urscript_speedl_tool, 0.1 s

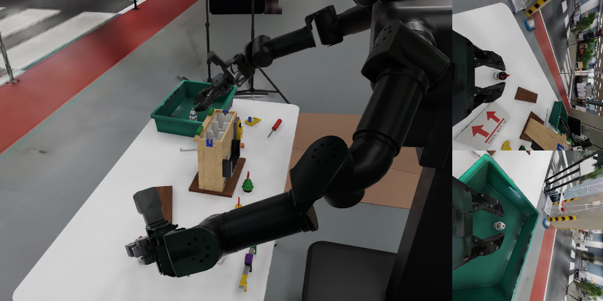R -121 769 1530, -75 64 -14, -18 0 98, 50. L -203 762 772, -38 61 69, 87 -1 49, 35. Camera 837, 0 54 84, 100 0 0

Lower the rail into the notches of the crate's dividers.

speedl(in_tool([0.000, 0.002, -0.128, 0.00, 0.00, 0.00]), a=5) # right
rq_move(116) # right
speedl(in_tool([-0.030, 0.025, -0.155, -0.14, -0.11, 0.10]), a=5) # left
rq_move(155) # left
